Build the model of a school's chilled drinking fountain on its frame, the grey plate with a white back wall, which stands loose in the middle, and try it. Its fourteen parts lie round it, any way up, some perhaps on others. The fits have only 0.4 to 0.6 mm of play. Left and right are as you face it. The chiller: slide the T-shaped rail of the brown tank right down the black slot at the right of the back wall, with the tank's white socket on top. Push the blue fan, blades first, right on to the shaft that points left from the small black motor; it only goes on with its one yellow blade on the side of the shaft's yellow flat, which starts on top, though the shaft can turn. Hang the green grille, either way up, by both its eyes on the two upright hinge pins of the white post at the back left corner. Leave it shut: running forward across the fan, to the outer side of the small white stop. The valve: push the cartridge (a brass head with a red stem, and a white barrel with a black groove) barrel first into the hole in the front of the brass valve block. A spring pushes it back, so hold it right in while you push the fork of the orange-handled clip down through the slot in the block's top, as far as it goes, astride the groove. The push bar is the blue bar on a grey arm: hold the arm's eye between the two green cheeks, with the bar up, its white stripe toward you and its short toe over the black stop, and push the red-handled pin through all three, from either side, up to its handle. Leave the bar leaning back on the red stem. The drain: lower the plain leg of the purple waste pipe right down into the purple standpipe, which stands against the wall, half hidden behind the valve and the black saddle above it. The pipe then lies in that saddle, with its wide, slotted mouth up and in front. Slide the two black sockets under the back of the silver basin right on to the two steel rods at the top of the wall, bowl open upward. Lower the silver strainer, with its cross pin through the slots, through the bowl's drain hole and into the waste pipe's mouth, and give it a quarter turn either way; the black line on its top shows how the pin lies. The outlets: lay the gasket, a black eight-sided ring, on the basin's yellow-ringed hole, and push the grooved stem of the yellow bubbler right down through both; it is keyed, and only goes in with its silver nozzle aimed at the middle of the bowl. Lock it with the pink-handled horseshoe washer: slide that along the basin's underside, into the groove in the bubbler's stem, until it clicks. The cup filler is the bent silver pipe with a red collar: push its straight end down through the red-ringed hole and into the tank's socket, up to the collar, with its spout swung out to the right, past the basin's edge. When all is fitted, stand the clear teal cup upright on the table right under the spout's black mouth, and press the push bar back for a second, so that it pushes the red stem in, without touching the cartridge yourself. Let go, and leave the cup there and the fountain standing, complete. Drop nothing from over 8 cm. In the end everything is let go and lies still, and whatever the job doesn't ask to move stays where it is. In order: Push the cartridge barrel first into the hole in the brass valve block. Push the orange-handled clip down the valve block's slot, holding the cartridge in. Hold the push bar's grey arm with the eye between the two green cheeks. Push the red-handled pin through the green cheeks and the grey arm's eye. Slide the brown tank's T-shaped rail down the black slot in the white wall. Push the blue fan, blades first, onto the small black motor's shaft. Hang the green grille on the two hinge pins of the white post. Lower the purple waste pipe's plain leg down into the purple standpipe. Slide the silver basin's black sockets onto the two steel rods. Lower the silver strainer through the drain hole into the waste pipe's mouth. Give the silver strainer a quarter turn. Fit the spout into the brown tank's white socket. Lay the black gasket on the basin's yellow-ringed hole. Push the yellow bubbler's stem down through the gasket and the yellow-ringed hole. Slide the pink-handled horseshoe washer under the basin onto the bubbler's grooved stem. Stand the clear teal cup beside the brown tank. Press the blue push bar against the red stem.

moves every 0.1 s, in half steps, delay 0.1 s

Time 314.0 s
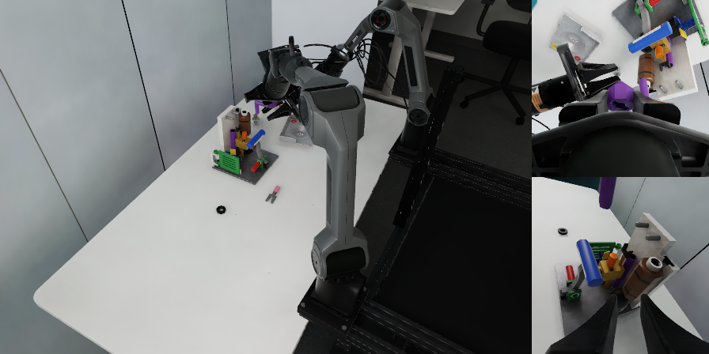C543 R496677512417544465448464577023 L498648488487581558406509467027

R499508505 L437484518485512511490
R499504503 L442496524487512510490
L455518526490508506490
L465534527490508503490
